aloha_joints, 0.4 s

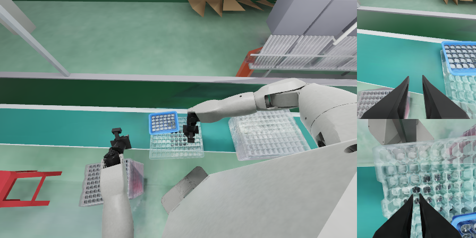R joints -32 -54 78 92 23 12 59, 357 -218 54, -25 23 -94, 67 75 0, 13. L joints 1 19 -20 -90 8 34 15, 592 118 143, 65 -39 -65, -52 -86 0, 28. Torso joints -158. Base. Head -38 63. Camera 185 10 900, 35 -27 -90, -62 -78 -1
[0.019, 0.328, -0.345, -1.573, 0.143, 0.597, 0.259, 0.32, -0.561, -0.936, 1.364, 1.607, 0.395, 0.210, 1.027, 0.15, -0.158, 0.000, 0.000, 0.000, -0.660, 1.102]

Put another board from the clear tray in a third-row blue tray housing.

[0.019, 0.328, -0.345, -1.573, 0.143, 0.597, 0.259, 0.33, -0.561, -0.927, 1.367, 1.590, 0.408, 0.207, 1.020, 0.14, -0.158, 0.000, 0.000, 0.000, -0.660, 1.103]
